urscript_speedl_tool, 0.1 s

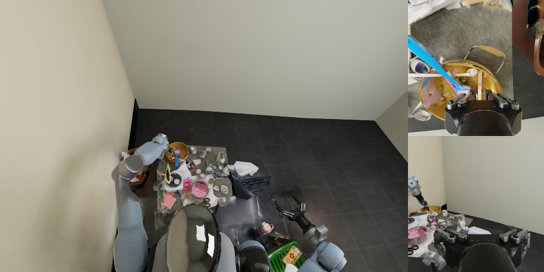R 451 951 351, -34 25 91, 93 -4 36, 103. L -216 1212 799, 11 92 38, -96 0 28, 20. Camera 1253, 3 78 62, 100 -3 0

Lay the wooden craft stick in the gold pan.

speedl(in_tool([0.000, 0.000, 0.000, 0.00, 0.00, 0.00]), a=5) # right
rq_move(0) # right
speedl(in_tool([-0.040, -0.008, -0.180, 0.00, 0.00, 0.00]), a=5) # left
rq_move(203) # left
